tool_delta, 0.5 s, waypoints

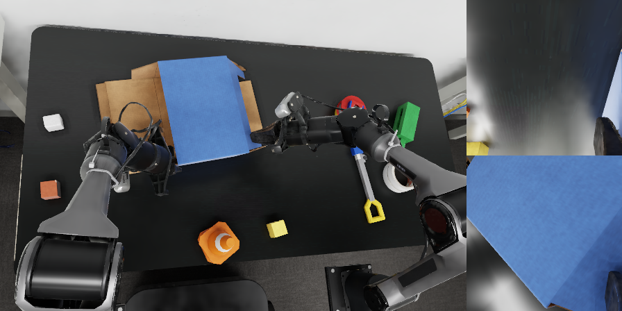R 244 737 243, -75 66 4, 50 52 69, 0. L 62 778 172, 54 84 5, -12 2 99, 12. Camera 850, 24 94 25, 97 -25 0

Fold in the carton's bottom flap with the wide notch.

R474500484497500503500 L475506504497496502488
